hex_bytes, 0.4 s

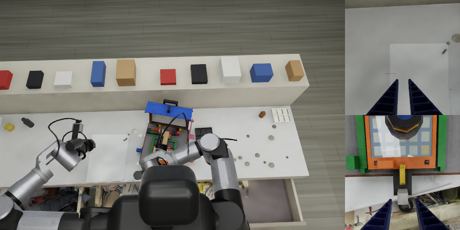R -66 1243 256, 5 97 26, 98 0 -18, 37. L -419 1146 380, -1 86 52, 100 0 2, 18. Camera 1341, 1 91 42, 100 -1 0

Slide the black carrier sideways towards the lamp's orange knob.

80280E868800800800A33800800800800800800D0E
